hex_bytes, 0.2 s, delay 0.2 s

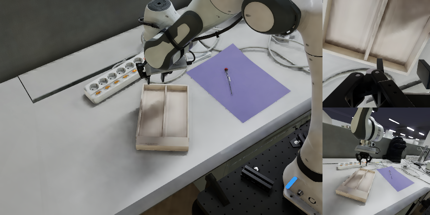R -25 1014 972, -6 99 8, -96 -4 -27, 50. Camera 1115, 0 77 64, 100 0 0

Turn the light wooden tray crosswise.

9307E480583087792B6EA
